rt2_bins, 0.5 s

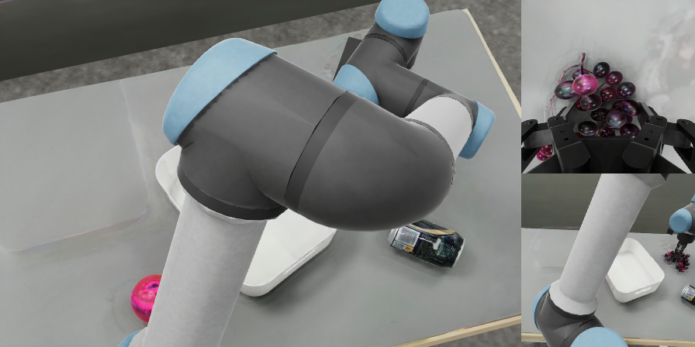R 401 -473 24, 0 1 -100, 66 -75 0, 68. Camera -56 24 1050, 40 -23 -89, -50 -87 0

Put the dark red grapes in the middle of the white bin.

0 127 145 186 127 128 177 171
